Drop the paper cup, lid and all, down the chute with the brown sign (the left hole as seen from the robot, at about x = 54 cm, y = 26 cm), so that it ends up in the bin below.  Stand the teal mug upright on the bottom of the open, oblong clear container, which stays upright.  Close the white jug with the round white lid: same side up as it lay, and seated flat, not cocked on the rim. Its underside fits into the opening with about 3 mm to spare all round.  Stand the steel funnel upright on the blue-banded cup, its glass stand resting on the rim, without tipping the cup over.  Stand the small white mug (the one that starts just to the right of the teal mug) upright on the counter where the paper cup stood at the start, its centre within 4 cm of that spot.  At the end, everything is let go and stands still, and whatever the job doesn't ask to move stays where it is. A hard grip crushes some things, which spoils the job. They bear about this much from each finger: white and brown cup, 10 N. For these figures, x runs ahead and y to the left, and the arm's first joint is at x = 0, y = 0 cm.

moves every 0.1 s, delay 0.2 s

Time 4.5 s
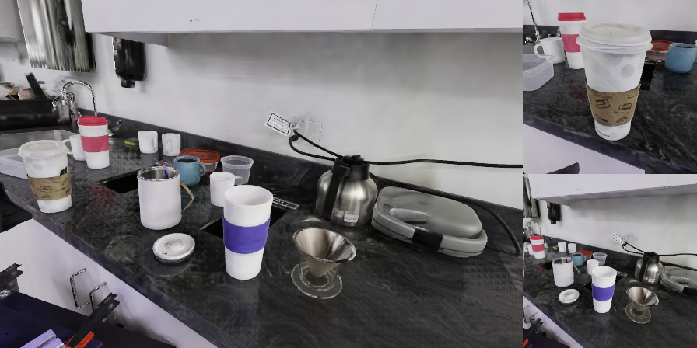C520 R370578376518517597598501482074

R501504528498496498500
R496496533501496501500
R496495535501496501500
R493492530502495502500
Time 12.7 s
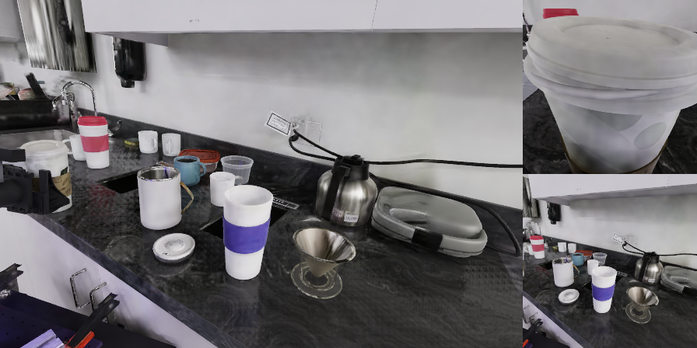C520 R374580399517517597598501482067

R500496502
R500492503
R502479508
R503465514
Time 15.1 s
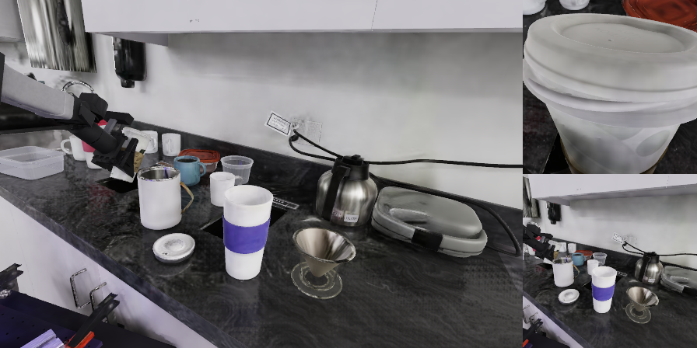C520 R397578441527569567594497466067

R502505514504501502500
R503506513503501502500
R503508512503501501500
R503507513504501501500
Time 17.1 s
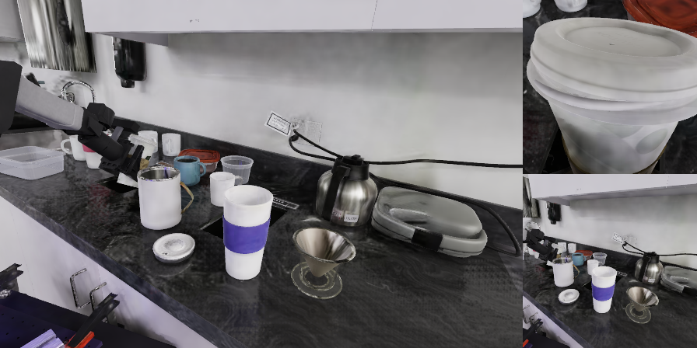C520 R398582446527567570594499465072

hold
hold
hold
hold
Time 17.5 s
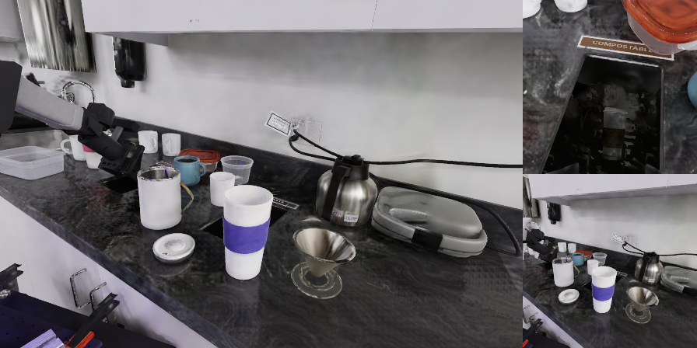C520 R398582446527567570594499465074

hold
hold
R499487499
R499474498
R504452500503496500500
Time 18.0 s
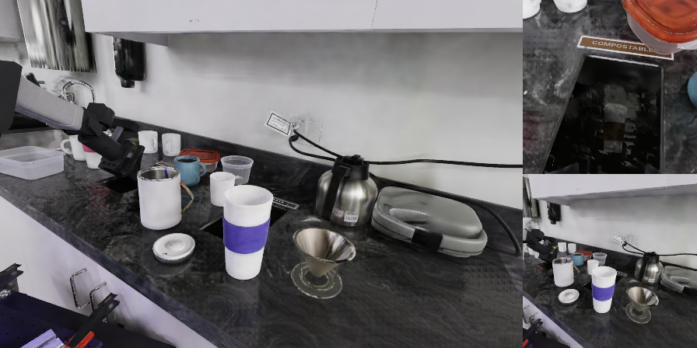C520 R398583446527567569594499465074

R508430505508492500500
R521425506511486499460
R531423506514481498460
R537432506514478496472
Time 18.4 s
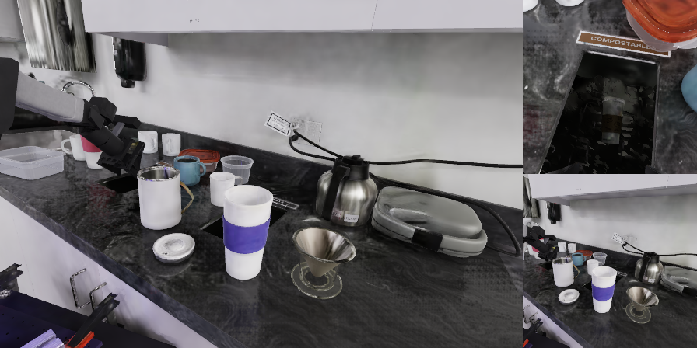C520 R400576444523570567595499468059

R536444507513477496494
R526455508511478496506
R525461508511478496500
R526466509511478495500
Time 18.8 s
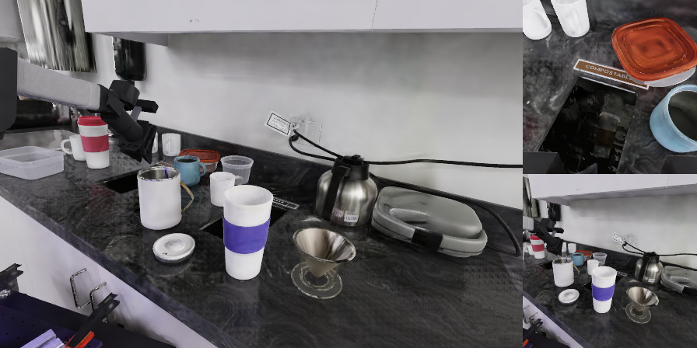C520 R415564446512564576598502483031

R527473508510480495500
R518481507508484496500
R513490505506486496500
R511493505506487496500
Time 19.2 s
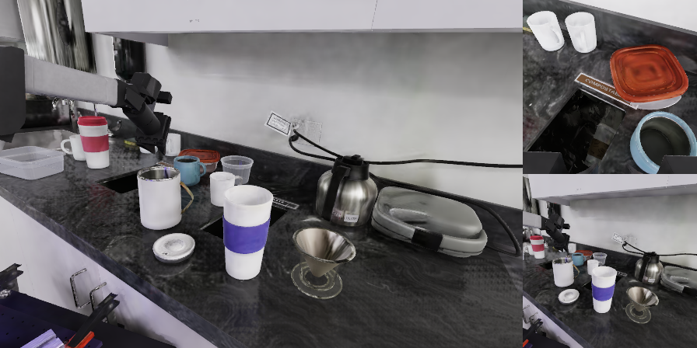C520 R424558447502558581600502496031

R512491505506488496500
R514490504506490496500
R513489504505491496500
R510489504505492496500
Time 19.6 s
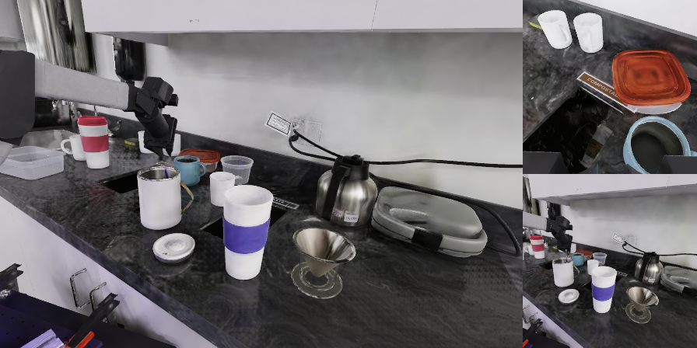C520 R428559447494556582600502506031

R508489504505493496500
R509490503504493497500
R510490503504494497500
R509491502504495497500
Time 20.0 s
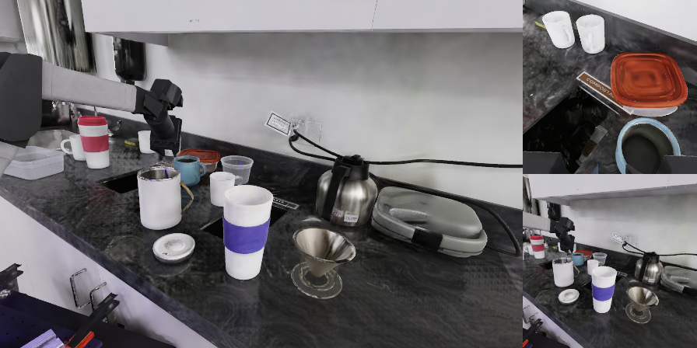C520 R431559447489554583599501513031

R505491502503496497500
R502491502503497497500
R502491503503497497500
R502491502503498497500
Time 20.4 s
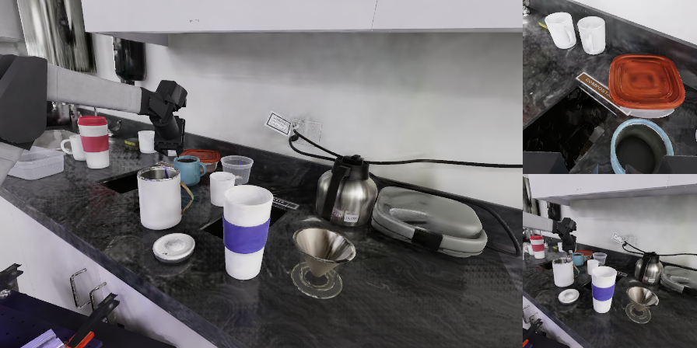C520 R433559447487553584599501515031

R502491502503498497500
R503491502502499497500
R503492502502499498500
R502494501
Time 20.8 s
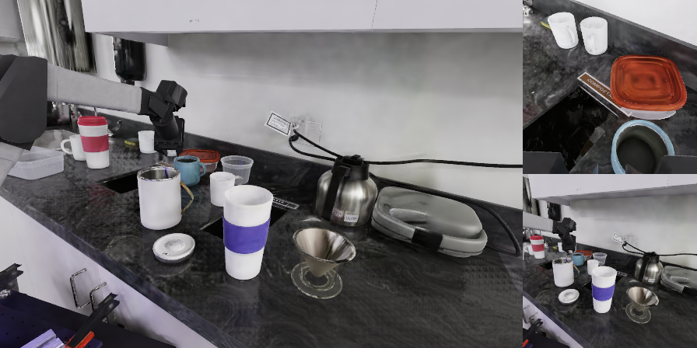C520 R433559447486553584599500516031

hold
hold
hold
hold
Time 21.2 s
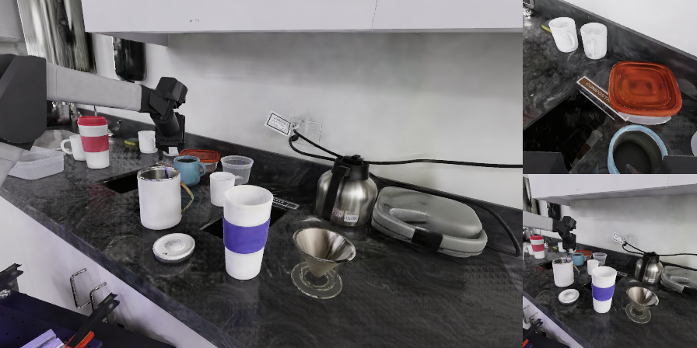C520 R434557448487551585598497517031

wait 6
R497504508
R494507516
R494512520
R494513519
R493509516
R495504514
R498501512503501499500
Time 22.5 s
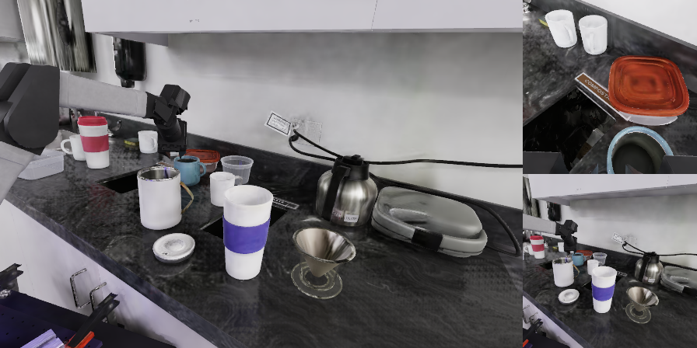C520 R433563452485554583598499518031

R499502510
R498507509
R497510508
R496513507
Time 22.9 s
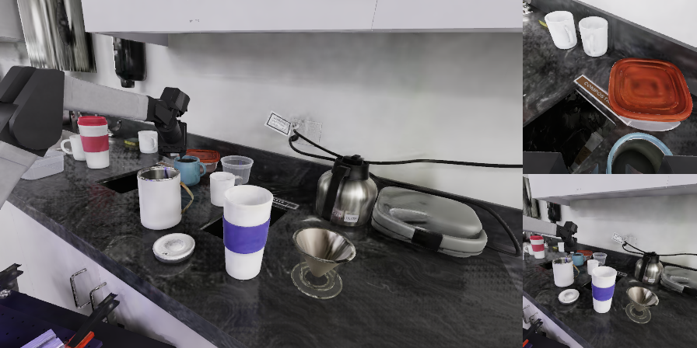C520 R433563454485551585598498519031

R496513505
R495512504
R494512503
R494512502
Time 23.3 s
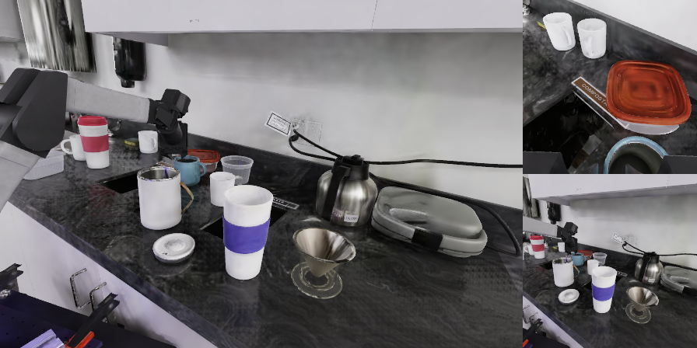C520 R434564455486550585598497519031

R494512502
R494512502
R495511502
R498507501
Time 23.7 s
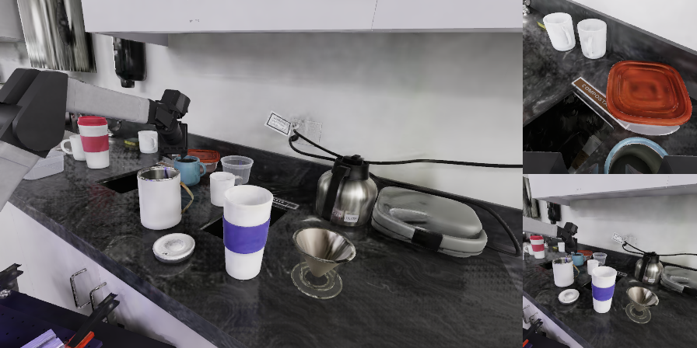C520 R433564455485550585598497519031

R501503500
R502499500
R502498500
R501498500
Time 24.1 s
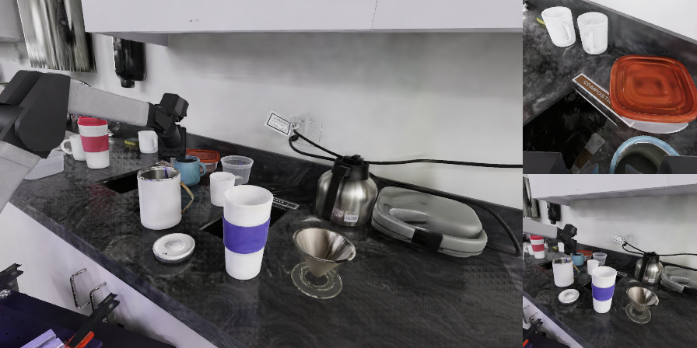C520 R432567456486552584598498518031

R501498500
R501498500
hold
R501498500
R501498500
R501498500
hold
R501498500500500499469
R501498500500500499469
R500498500500500500485
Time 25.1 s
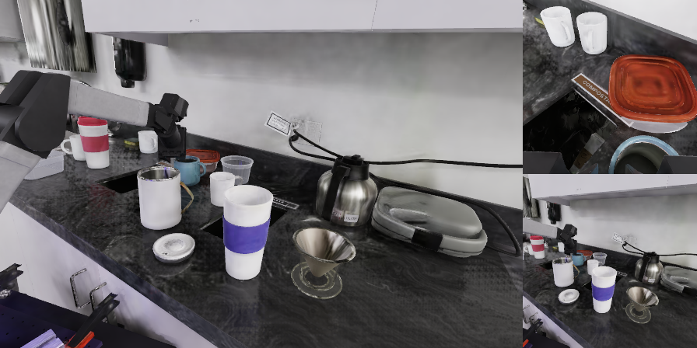C520 R432567456486552584598498517023

R500499500500500500492
R500499500500500499492
R500499499500500499492
R501495501
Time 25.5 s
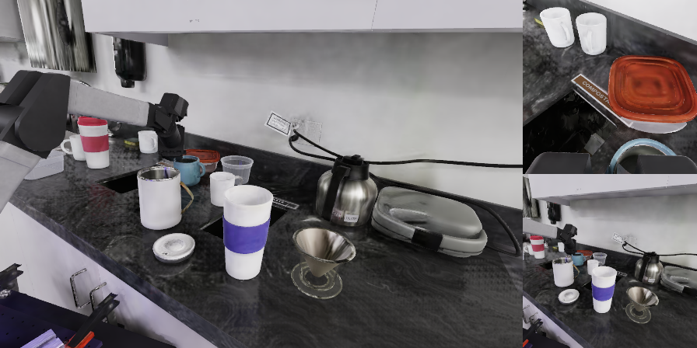C520 R432567456486552585599498517009

R501491502
R497476501501500499492
R494461502504500498492
R483447502507499498492
R473434503510498497492
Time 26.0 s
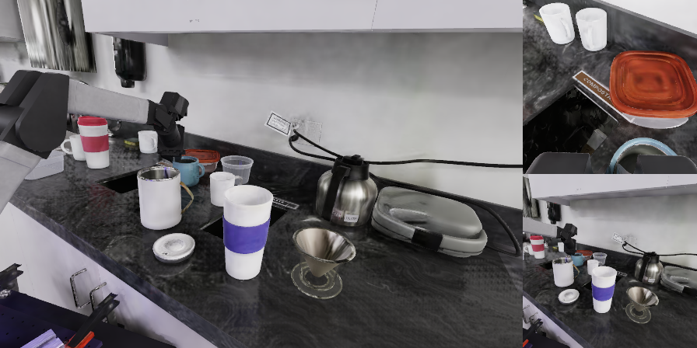C520 R432567454486555582599500517008

R462430502512497497492
R469429502514497497492
R467428499514497497492
R468434495513498498492
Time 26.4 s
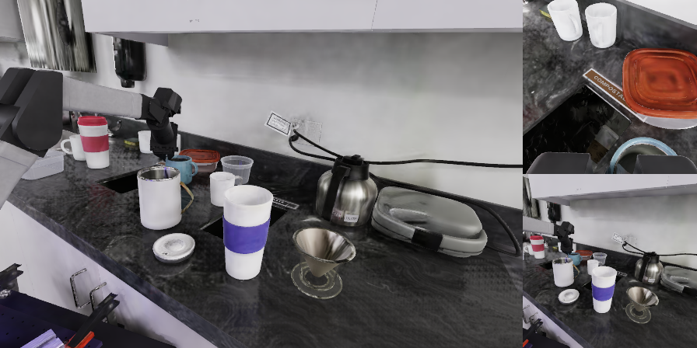C520 R424565454484557580598501518008

R462442493511498498492
R455448492510498499492
R452449493510497499492
R465452494510498500492
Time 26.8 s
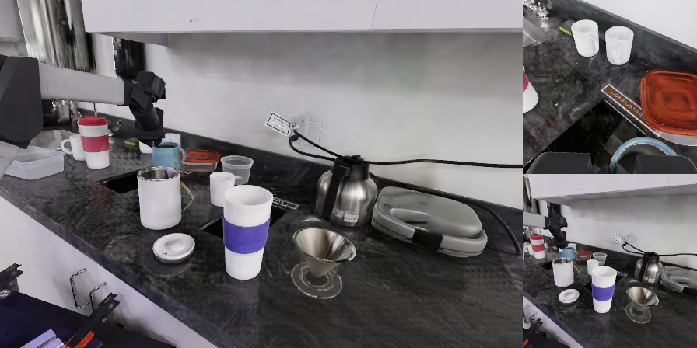C520 R412555453482554582598499522008

R467452493511499500492
R466452492511499500492
R460452490511498500492
R465453492511498500492
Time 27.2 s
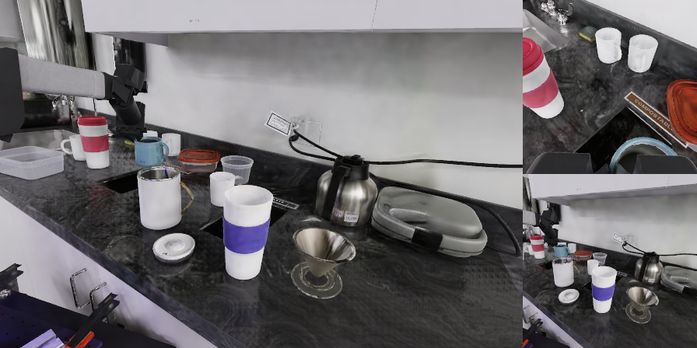C520 R402552452479553582597500525008

R463453492511497500492
R463455492511498501492
R459456491512498501492
R466458492511498501492
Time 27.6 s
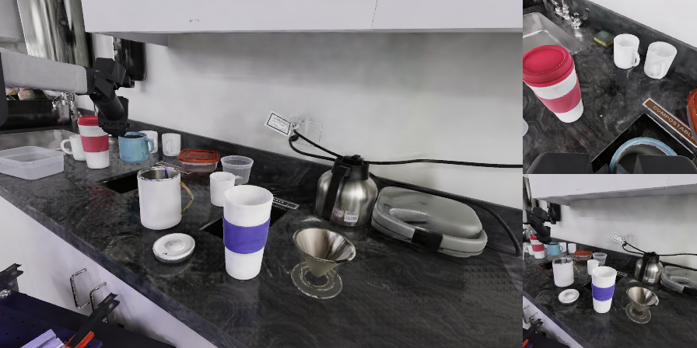C520 R390549451476551582596500528008

R465458491511497501492
R464459491511497501492
R459459491512497502492
R466459491511498502492
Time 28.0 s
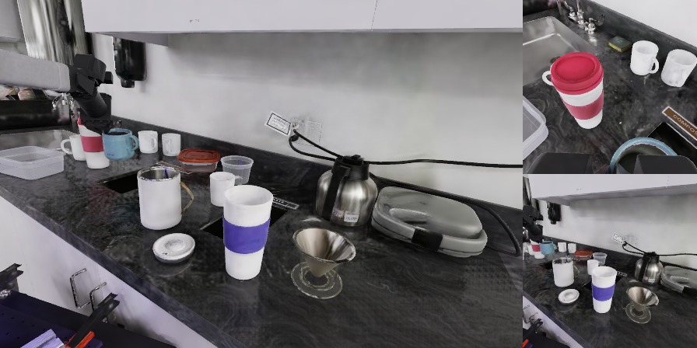C520 R378547450472549583595499532008

R465460491511497502492
R464461491511497503492
R460461491512497503492
R467462491511498503492
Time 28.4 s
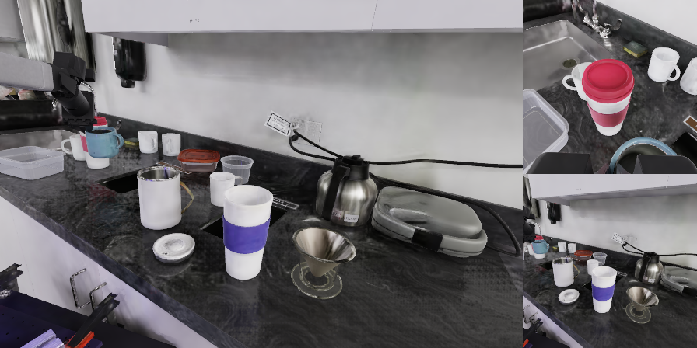C520 R365547449468547582593499536008

R466462490511497503492
R466461492511497503492
R461461492512497503492
R467462493511498503492
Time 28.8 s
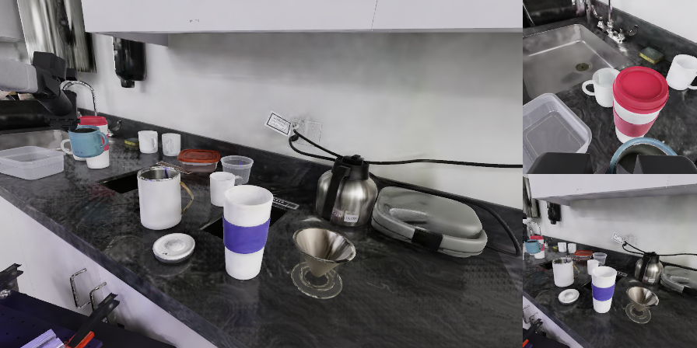C520 R353547448464544582591499540008

R466464494510497504492
R465467496509498504492
R460467498510497504492
R466467500510498504492
